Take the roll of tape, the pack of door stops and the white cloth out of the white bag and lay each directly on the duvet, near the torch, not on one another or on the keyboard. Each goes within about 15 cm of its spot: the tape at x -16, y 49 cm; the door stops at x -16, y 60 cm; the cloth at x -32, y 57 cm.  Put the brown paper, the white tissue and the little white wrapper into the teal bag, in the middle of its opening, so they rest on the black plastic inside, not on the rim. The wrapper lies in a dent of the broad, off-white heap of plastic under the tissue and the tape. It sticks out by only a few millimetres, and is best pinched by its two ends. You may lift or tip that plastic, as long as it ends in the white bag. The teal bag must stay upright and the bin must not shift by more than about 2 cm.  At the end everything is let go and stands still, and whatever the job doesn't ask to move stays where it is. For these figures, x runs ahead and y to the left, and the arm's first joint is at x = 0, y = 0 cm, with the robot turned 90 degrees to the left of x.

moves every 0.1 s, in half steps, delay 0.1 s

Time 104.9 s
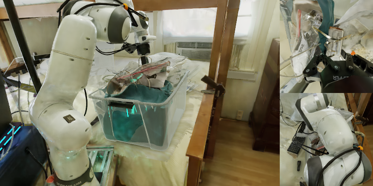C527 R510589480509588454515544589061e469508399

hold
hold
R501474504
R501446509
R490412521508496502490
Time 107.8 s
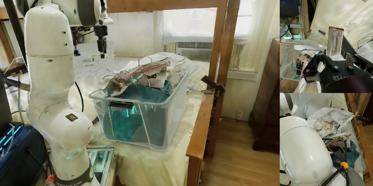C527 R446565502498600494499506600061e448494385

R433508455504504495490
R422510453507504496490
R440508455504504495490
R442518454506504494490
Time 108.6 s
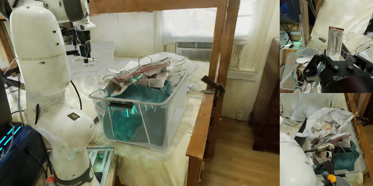C527 R423569497498600498497502600061e441492379

R472562468507506496490
R471580471507506496490
R481566471505506497490
R489572476505506497490
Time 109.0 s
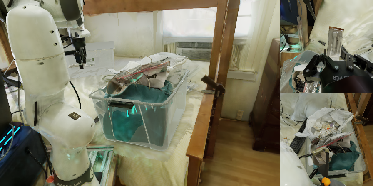C527 R416577495498600501497499600061e439491377

R496578483505506497490
R498590489505504497490
R502576489504504495490
R505580492504504495490
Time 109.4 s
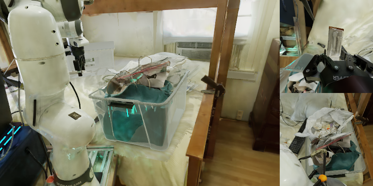C527 R413588495498600503498497600061e439492378

R504584495505504497490
R503594498505504497490
R506578494
R506582494
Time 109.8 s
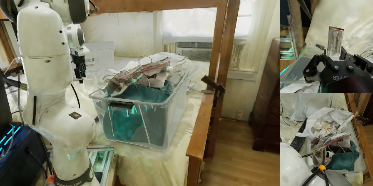C527 R412599496497600505498495600061e442493383

R505584497505502497490
R503592498507502496490
R506576494504502495490
R507580493504502495490
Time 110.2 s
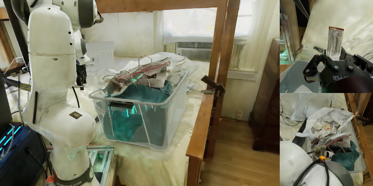C527 R410611498497600506498494600061e445496389

R508582497504502495490
R509592499505502497490
R508574495
R507578496503504498490
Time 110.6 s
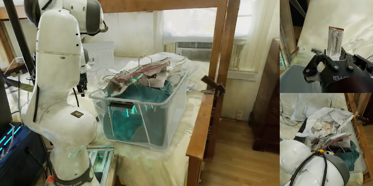C527 R408623499496600508498492600061e448500396

R508580497505504497490
R504588499507502496490
R507570496504502495490
R507574496
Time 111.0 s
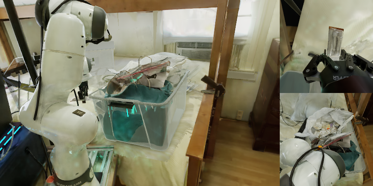C527 R407635500496599510499490600061e450505403

R507570500505502497490
R508568505507502496490
R509552503505502497490
R510544501
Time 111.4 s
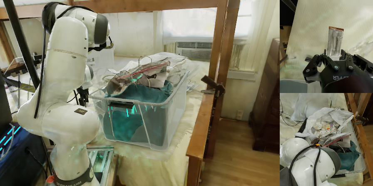C527 R406646500496599511499489599061e450510410

R513536501
R516530502
R514520500
R514516500
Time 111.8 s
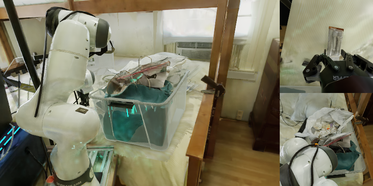C527 R406653501496599511499489599061e450514413

R513514498
R515514497
R515514497
R515514497
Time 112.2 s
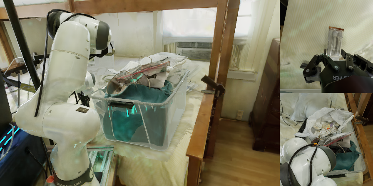C527 R406656501496599511499489599061e449516415

R515514497
R515508497
R515502497
R515498497
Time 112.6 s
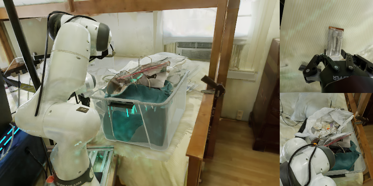C527 R406659501496599511499489599061e449518417

R517494496
R514492496
R510492493
R507490493
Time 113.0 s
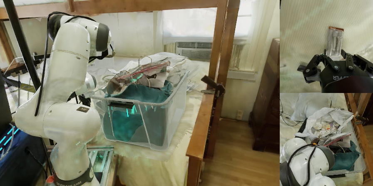C527 R407660502496599512500488599061e449518417

R506490491
R505492490
R503494491
R502498492
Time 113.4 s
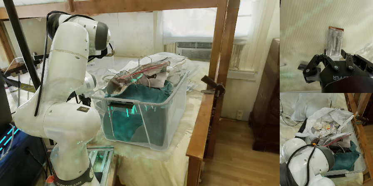C527 R408658502498599512499488599061e448517416

R499500496
hold
hold
hold
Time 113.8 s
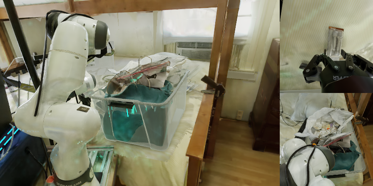C527 R408658500498599512499488599061e448516416

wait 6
R499502503500500500517
R499502503500500500517
R499502503500500500517
R499502503500500500511
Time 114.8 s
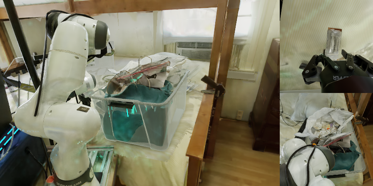C527 R408658501498599512499488599071e448516416

hold
hold
hold
hold
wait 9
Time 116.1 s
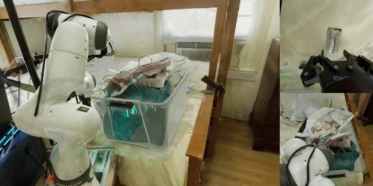C527 R408658501498599512500488599078e448516415

hold
R503454493
R506408487
R510364479497496499500
R520336468493492497500
R530326454491490494500
R534328447491488494500
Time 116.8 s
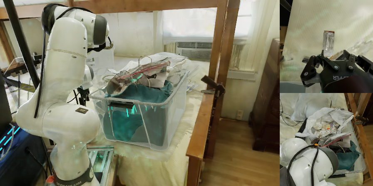C527 R407642503496599513500487599078e448509408

R537334443491486494500
R536340441488486493500
R537344443488486493500
R533346445488486493500
